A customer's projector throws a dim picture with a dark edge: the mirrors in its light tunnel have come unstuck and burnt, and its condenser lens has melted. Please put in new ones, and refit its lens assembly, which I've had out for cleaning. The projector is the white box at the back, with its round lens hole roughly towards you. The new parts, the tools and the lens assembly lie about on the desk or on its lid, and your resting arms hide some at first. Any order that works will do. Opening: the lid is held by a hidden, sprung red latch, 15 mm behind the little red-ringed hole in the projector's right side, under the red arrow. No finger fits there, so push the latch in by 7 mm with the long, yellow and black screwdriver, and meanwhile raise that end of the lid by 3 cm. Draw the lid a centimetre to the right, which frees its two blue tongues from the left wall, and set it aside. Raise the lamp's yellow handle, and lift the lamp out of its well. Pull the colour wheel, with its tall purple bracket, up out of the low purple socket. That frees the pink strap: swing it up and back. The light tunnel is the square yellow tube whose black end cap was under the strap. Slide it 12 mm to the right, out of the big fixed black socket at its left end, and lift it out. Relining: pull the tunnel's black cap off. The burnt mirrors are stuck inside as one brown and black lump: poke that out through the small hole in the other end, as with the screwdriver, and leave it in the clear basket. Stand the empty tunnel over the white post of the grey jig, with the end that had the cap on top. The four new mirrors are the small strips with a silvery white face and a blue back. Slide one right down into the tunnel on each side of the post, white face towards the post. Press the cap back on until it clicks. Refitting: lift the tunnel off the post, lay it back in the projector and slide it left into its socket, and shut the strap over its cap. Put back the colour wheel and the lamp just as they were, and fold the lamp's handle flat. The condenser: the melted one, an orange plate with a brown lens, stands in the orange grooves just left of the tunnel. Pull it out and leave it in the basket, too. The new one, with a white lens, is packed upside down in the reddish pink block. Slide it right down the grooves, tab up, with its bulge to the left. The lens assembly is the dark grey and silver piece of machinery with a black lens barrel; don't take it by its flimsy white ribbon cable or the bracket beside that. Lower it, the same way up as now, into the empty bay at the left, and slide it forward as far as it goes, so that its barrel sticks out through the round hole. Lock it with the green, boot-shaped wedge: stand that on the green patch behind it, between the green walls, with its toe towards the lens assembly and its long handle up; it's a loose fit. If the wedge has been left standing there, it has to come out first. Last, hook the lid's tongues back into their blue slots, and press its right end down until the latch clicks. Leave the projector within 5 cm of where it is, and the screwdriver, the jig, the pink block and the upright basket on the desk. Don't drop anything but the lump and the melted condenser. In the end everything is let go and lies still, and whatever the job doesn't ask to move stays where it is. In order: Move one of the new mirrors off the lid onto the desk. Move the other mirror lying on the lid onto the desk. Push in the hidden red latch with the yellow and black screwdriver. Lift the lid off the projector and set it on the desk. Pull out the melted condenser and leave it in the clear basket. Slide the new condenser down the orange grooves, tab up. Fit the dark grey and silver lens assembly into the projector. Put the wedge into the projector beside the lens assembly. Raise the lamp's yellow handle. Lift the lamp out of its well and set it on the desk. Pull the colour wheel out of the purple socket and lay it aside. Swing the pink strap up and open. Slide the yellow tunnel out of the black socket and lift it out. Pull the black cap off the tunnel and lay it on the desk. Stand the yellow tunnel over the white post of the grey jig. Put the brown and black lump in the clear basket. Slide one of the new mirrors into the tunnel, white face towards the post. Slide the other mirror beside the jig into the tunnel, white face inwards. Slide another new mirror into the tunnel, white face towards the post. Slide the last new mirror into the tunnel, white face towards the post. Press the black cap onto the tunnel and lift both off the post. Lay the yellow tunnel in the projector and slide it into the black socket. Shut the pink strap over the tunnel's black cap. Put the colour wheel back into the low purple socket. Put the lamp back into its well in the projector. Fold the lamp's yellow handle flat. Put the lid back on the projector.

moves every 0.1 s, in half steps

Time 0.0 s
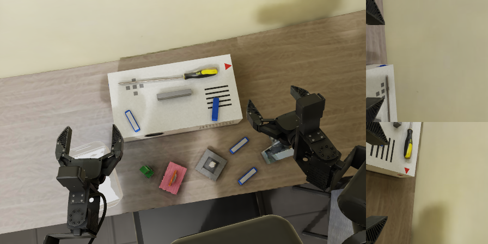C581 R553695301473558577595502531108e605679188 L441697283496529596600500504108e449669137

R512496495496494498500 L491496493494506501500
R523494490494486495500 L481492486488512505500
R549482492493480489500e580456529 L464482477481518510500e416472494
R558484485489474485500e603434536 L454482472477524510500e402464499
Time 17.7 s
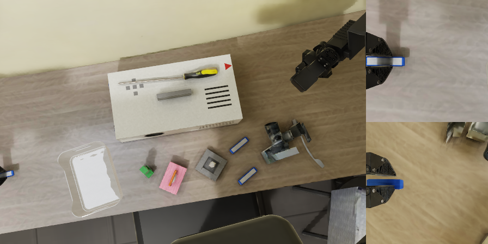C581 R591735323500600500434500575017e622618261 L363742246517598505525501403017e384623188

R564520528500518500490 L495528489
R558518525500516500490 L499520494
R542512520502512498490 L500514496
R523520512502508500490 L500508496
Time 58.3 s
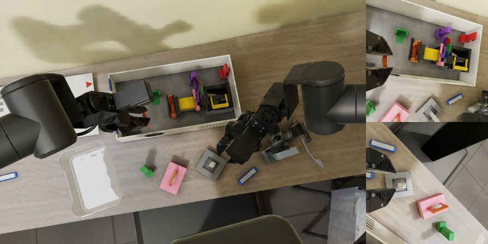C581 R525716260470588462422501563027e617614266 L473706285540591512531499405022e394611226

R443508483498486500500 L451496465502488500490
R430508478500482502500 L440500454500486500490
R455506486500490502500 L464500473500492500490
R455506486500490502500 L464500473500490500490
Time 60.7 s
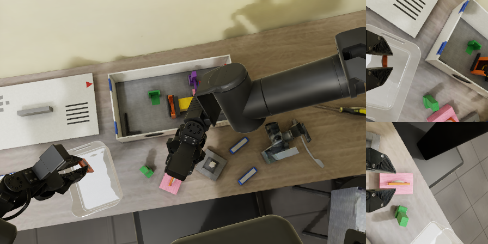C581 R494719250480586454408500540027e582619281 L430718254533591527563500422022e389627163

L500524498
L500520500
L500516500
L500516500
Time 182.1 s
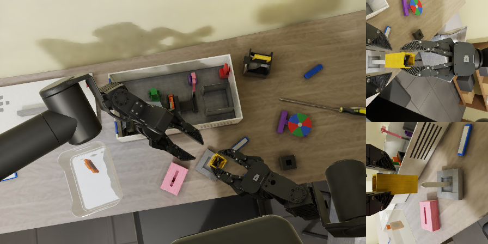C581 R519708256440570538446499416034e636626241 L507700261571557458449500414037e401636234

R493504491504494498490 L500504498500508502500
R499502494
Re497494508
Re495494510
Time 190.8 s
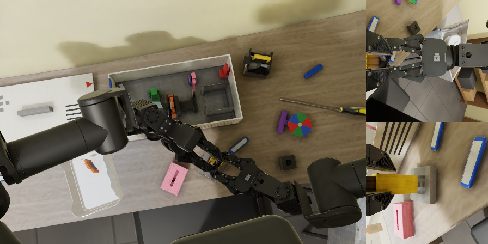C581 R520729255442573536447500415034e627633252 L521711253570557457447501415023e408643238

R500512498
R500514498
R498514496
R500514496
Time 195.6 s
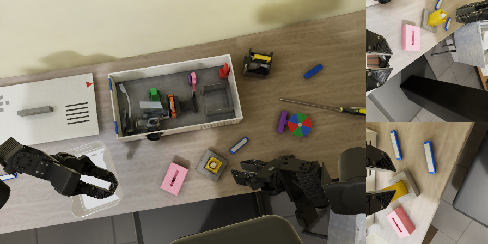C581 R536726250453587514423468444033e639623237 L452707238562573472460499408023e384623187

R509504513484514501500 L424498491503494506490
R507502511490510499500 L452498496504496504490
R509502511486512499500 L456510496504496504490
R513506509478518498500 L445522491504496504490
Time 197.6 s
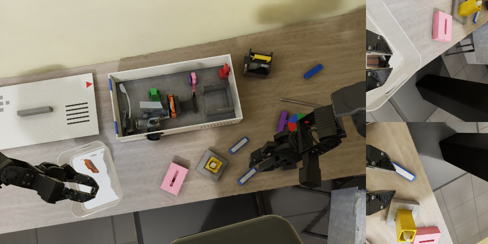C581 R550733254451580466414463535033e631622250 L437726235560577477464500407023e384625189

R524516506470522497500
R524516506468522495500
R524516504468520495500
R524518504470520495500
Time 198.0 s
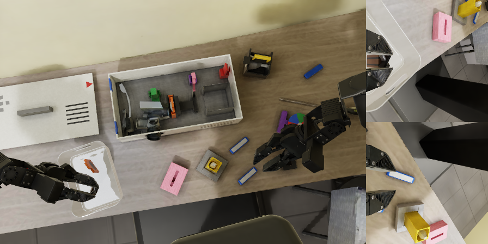C581 R554735255446572456421474555033e627625255 L437726236560577477464500407023e384625188

R524518502470520495500
R516514499482512496500
R514514499484510497500
R510508501480512498500
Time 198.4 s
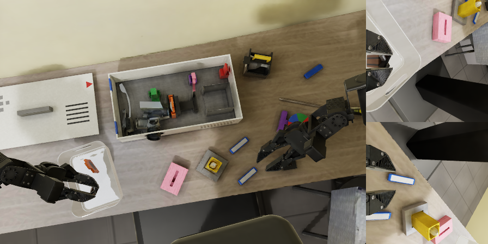C581 R556736255442566452426483566033e625628257 L437726236560577477464500407023e384625188

R516514501480512496500
R516514499480512496500
R516512497480514496500
R516512497480514496500
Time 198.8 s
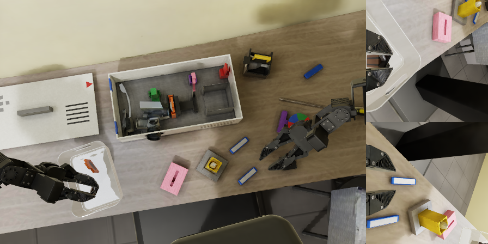C581 R558737256438560449433494574033e622633258 L437726236560577477464500407023e384625188

R510510497486508497500
R504508496
R500504498
hold
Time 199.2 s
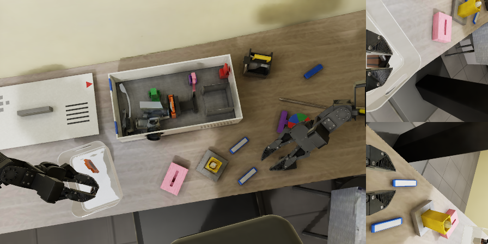C581 R560738256437558448436499577033e621635259 L437726236560577477464500407023e384625188

hold
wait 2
R493506493 L500500500500500500517
R487510489 L500500500500500500517
R476512480 L500480500500500500515
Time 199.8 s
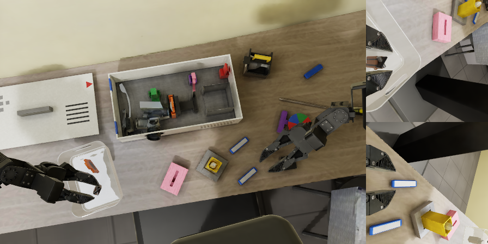C581 R558740254437558448436500577033e621635259 L437725235560577477464500407035e384625188

R470516477 L500460500498500500506
R470514477 L498442504
R476512482 L500438504
R481510486 L499444506
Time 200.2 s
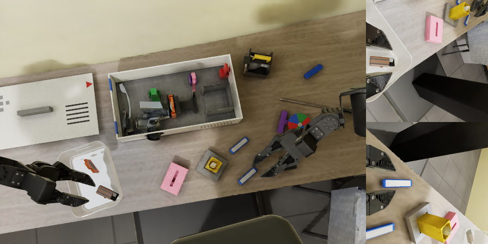C581 R553743251437558448436500577033e619637259 L437714235560576476464499407038e384622182

R489506491 L500468504
R493504493 L500476504
R494504495 L500474500
R494502495 L500472502
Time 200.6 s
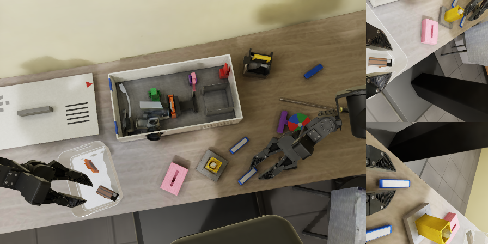C581 R552744250437558448436500577033e619637260 L437708236560576476464499407038e384620179

R494502497 L498478502
R494502497 L498482502
R494502497 L500486502
R496502498 L500486502
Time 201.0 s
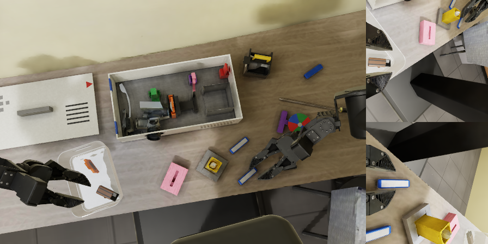C581 R552744249437558448436500577033e619638260 L437704236560576476464499407038e385619177

R496502498 L500486500
R496502498 L498488500
R496502500 L500492500
L500496502
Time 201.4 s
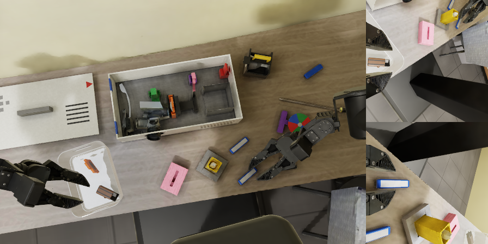C581 R551744249437558448436500577033e619638260 L437702236560576476464499407038e385619176

hold
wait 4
R500502498
R500504498
R500506500
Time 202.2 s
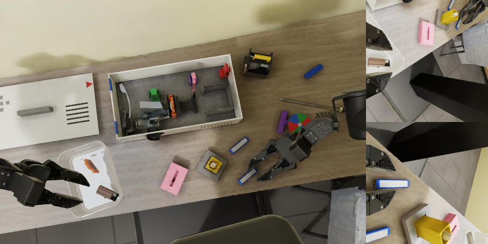C581 R551745249437558448436500577033e618638260 L437702236560576476464499407038e385619176

R500508502
R500510502
R500500500
R500500500500500500500
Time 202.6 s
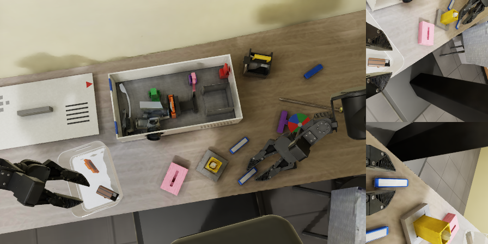C581 R550745248437557448436499577033e618639260 L437702236560576476464499407038e385619176

hold
hold
hold
hold
R504500502
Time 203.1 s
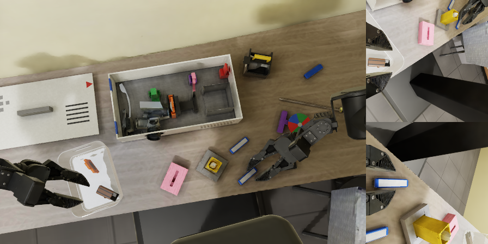C581 R550745248437557447436499577033e618639260 L437702236560576476464499407038e385619176

R508498503500502496500
R506500501498502496468
R504498500500502500468
R500500500500500500478
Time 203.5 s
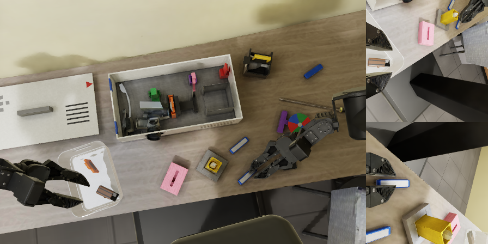C581 R551745249437558448437500577016e618638260 L437702236560576476464499407038e385619176

R502500498500500500485
R500500500500500500485
R500500500500500500485
R500490500
R500482500
R498440500504498500490
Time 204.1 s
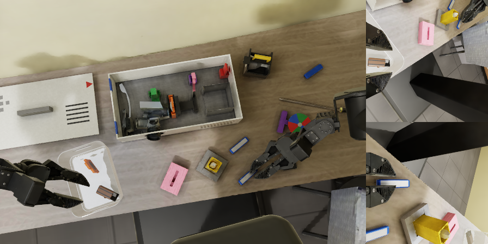C581 R551742248437558448436500577016e620635259 L437702236560576476464499407038e385619176

R498406502506494501490
R485400509518486504490
R479418512530478505490
R473428510532476505490
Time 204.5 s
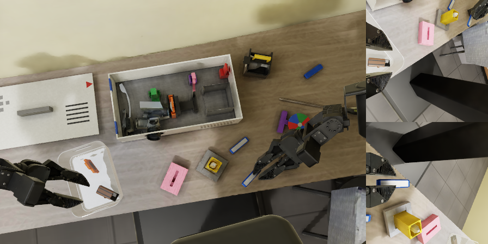C581 R549726248443565449427490568016e629622253 L437702236560576476464499407038e385619176

R475438510532476505490
R475444508532476505490
R475446508532476505490
R475450508534474505490
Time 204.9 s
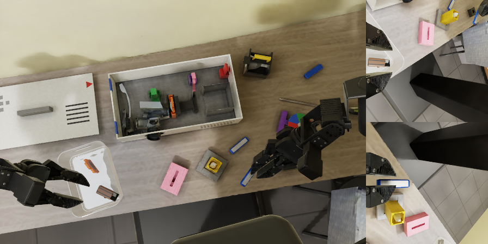C581 R546716249451574455417475550016e633616247 L437702236560576476464499407038e385619176

R475454508534474505490
R475458508532476503490
R477460508532476503490
R477464506532474505490
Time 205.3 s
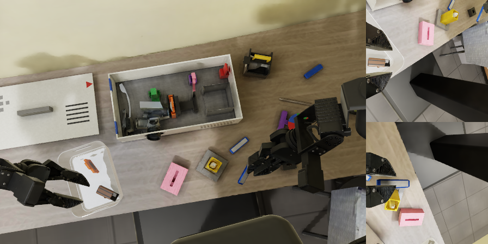C581 R542709250457583465410465527016e635614244 L437702236560576476464499407038e385619176

R477470506532474505490
R478474504532474503490
R478476504532474503490
R478478504530474503490
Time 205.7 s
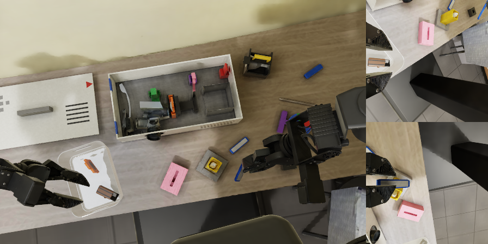C581 R538705251461589476408460502016e635612244 L437702236560576476464499407038e385619176

R478480504530474503490
R478482502532474503490
R476484502532474503490
R476488500530474503490
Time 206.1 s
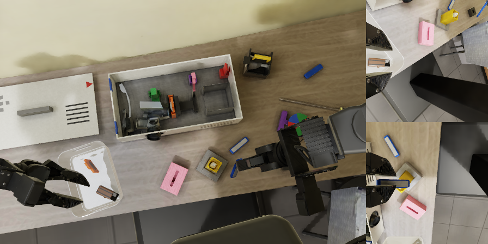C581 R534703252463592488410461479016e635610245 L437702236560576476464499407038e385619176

R478492500530474503490
R478494500530474503490
R478496500530474503490
R478498498530474503490
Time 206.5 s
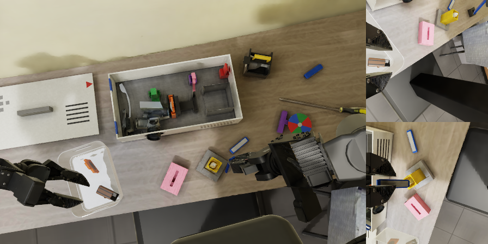C581 R530702254462592504418468452016e632609249 L437702236560576476464499407038e385619176

R478500496530474503490
R480502496530474503490
R480504494528474503490
R480508494528474503490e480496526
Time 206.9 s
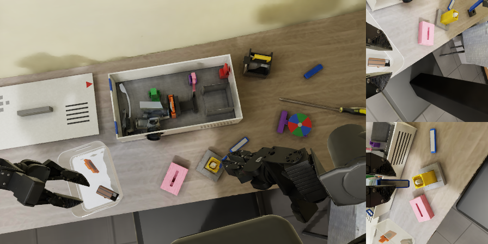C581 R525702255458589518429480432016e630609252 L437702236560576476464499407038e385619176

R481510492528474501490e477498528
R483512492528474501490
R481512492528476503490
R491510491514486501490
